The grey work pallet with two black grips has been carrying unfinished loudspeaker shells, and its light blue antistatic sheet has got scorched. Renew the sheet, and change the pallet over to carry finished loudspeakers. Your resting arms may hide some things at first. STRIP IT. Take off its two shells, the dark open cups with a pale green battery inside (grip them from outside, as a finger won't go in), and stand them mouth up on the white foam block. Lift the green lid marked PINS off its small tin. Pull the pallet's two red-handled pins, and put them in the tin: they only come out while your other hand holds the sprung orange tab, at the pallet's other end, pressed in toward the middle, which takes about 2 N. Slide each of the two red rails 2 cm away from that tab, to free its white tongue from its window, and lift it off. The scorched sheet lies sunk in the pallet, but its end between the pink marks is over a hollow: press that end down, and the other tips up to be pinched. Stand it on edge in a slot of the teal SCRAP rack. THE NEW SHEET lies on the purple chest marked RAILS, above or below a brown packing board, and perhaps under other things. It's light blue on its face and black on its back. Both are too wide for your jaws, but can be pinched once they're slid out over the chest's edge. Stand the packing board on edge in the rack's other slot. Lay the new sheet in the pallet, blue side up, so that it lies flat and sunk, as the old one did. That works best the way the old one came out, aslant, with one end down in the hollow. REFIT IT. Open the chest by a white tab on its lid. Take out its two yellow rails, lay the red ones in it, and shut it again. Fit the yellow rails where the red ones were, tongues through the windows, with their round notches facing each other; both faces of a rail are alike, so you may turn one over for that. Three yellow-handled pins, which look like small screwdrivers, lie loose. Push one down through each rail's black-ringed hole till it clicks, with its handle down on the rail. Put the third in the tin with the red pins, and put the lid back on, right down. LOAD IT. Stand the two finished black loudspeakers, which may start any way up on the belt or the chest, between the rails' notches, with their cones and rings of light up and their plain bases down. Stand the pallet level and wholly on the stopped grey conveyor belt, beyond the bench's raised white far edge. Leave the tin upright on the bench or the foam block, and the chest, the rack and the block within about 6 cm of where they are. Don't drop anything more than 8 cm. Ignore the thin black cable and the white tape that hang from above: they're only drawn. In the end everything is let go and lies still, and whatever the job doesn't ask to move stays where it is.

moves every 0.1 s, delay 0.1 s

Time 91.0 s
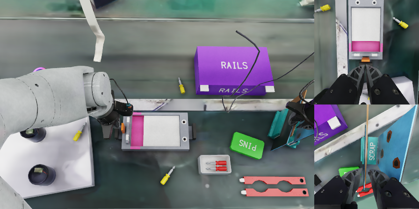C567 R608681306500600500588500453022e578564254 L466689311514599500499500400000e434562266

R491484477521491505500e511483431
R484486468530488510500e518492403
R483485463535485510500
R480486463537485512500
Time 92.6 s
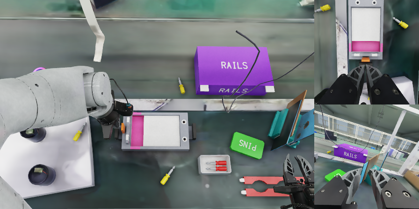C567 R601684284510515598597479494022e596607178 L466689311514599500499500400000e434562266

R488538517509531515500
R489525515508521511500
R492515512506513507500
R498507506503506503500
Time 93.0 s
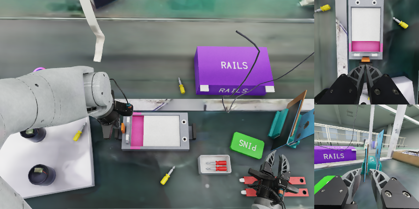C567 R598697288544511589590497456022e595637176 L466689311514599500499500400000e434562266

R499502503
hold
hold
hold
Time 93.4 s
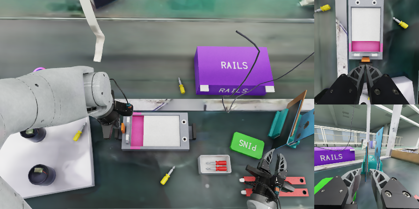C567 R598698289547510588588500453022e594642177 L466689311514599500499500400000e434562266

R502501504
R504501508
R508500515
R511500520
R510499518
